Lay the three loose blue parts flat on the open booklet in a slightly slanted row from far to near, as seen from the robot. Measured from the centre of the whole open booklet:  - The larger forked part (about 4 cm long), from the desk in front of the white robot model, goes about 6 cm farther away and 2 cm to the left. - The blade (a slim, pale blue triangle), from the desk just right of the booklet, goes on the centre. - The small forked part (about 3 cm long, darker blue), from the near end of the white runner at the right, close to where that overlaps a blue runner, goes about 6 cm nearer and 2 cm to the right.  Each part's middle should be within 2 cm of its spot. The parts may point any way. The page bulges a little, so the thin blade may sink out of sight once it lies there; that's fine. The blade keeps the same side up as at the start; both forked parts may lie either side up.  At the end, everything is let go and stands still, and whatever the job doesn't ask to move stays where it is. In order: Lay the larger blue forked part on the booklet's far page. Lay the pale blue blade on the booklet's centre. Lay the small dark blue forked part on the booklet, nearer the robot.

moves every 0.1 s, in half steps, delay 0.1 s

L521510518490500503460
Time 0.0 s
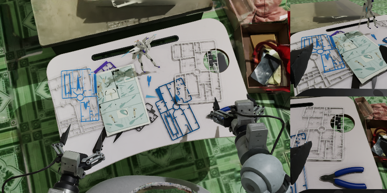C576 R560769317493560580600498510092e622726187 L454770295521529594598499479093e420712144

L543518535482500505460
L556506548482502503460e476574550
L556508548482502503460e471582562
L558508546482504503471
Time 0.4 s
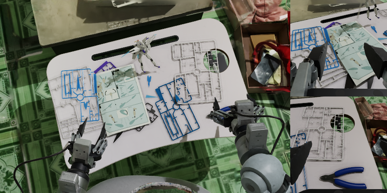C576 R560769317493560580600498510092e622726187 L461775301519542589598500479048e420723150

L558510546482502503483
L554508550482500503494
L556510550480502504500e516596601
L534504531490502503500e482554576
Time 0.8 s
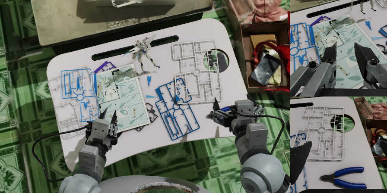C576 R560769317493560580600498510092e622726187 L472779310518556580598499478025e421741166

L536508529490502503500
L547522535480502504500
L554526546477504512500e376524774
L534522531485504511500e430504692
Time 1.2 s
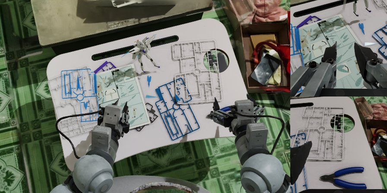C576 R560769317493560580600498510092e622726187 L480781316518564574598497479025e406750194

L531520536485504511500e479502650
L543526539481504507500
L550522550480502505500
L528516530488500505500e508488600
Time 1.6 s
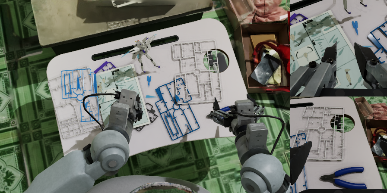C576 R560769317493560580600498510092e622726187 L489786323516575564597499477025e401752227

L520514531492500505500e511490571
L524524526488502505500
L524520532490502505500
L518520523492500503500e512486555
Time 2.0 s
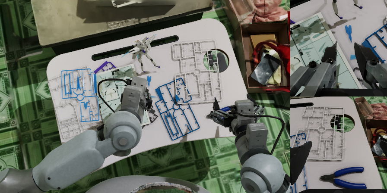C576 R560769317493560580600498510092e622726187 L494789329515580559597500476025e405751242

L511516517494500502500e500480552
L507514516
L507512514
L511510509e493478537
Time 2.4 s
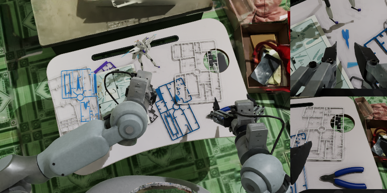C576 R560769317493560580600498510092e622726187 L497792333514582555597500476025e407749252

L509508509e485468545
L503508512
L507512510
L506508506e492476533
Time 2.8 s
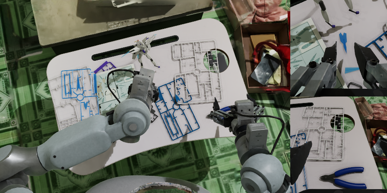C576 R560769317493560580600498510092e622726187 L499794335514582555597500476025e406745258

L504504504e490474531
L496502504
L500502498
L498502500
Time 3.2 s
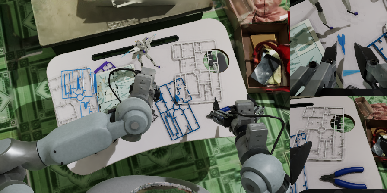C576 R560769317493560580600498510092e622726187 L500794336514582555597500476025e405742261

L500502500
L498504504
L499508508
L499508508e490474529
L499508508e489466535
L497508512
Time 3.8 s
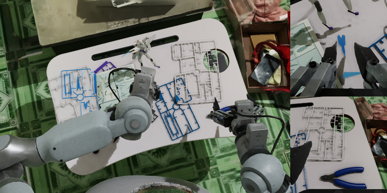C576 R560769317493560580600498510092e622726187 L500795337514582555597500476025e404740264

L498508506
L498508506e496480520
L501510508e496476524
L497508508
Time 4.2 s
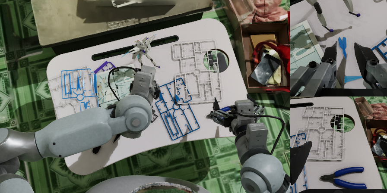C576 R560769317493560580600498510092e622726187 L500797338514582555597500476025e403736268

L498512502
L500514502
L498510502e497486514
L500508500e497484516
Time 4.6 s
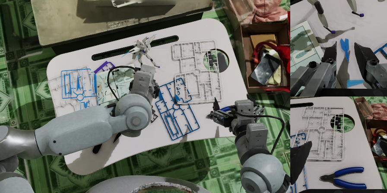C576 R560769317493560580600498510092e622726187 L499799339514582555597500476025e403735269

L498506502
L500510500
L500510500
L500512500
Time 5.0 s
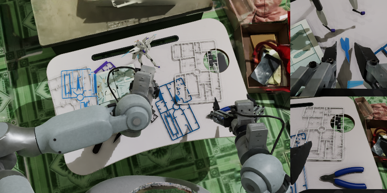C576 R560769317493560580600498510092e622726187 L499800339514582555597500476025e402733271

L502512498e501492508
L502510498e501492510
L500500500
L500500500
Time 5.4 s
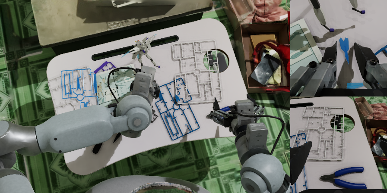C576 R560769317493560580600498510092e622726187 L500801340514582556597500476024e402732272

hold
hold
L500502500
L500506500
L500504500500500500484
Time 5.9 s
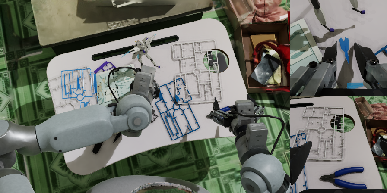C576 R560769317493560580600498510092e622726187 L500801340514582555597500476024e403732272

L500504498500500500484
L500504498500500500489
hold
hold
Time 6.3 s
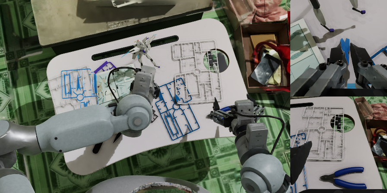C576 R560769317493560580600498510092e622726187 L500802340514582555597500476013e403732272

hold
L500494494500500500505
L497484490
L497470482
L496460480
L501470490
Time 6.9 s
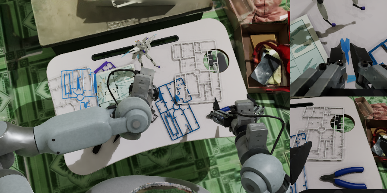C576 R560769317493560580600498510092e622726187 L499799337513583555597500476013e402732271

L502484500
L500492502
L500492504
L500492504
L500492504
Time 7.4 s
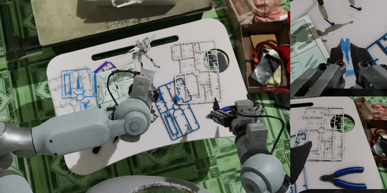C576 R560769317493560580600498510092e622726187 L499797336514582555597500476013e401731271

L500496502
hold
hold
L470496506
L441496511
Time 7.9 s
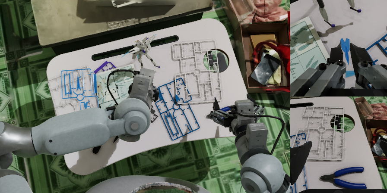C576 R560769317493560580600498510092e622726187 L498796336514582555597500476013e400730271

L455496509
L460498507
L450498506
L435500511
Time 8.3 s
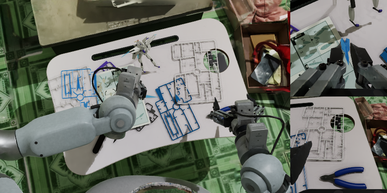C576 R560769317493560580600498510092e622726187 L488796338514582555597500476012e392726267

L466498505
L474504504
L474506504
L468508504
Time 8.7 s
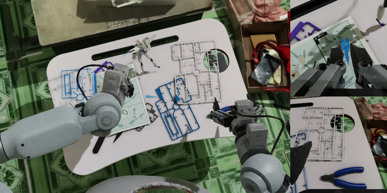C576 R560769317493560580600498510092e622726187 L479796340514582556597500476012e385721264

L474506504
L480506504
L486506503
L490510501e494488502
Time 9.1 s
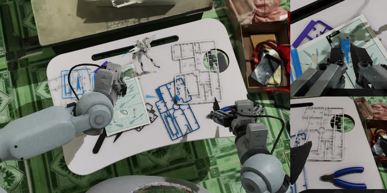C576 R560769317493560580600498510092e622726187 L475796340514582556597500476012e382719261

L490514501e494488504
L490516501
L490516501
L492512501
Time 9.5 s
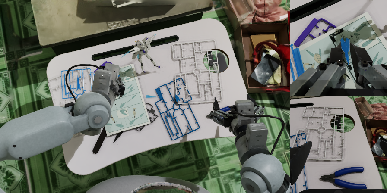C576 R560769317493560580600498510092e622726187 L473798341514582556597500476012e382717262

L494510498
L498506498
L498504498
L500504498
L500504498
L500504500
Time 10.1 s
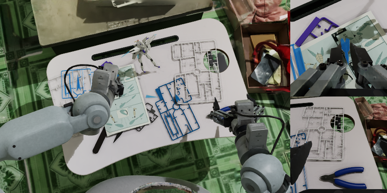C576 R560769317493560580600498510092e622726187 L472799341514582556597500476012e381717261

hold
hold
hold
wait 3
L500500500500500500514
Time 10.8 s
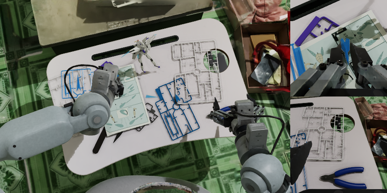C576 R560769317493560580600498510092e622726187 L472799341514582556597500476012e381717261

L500500500500500500509
L500500500500500500506
hold
hold
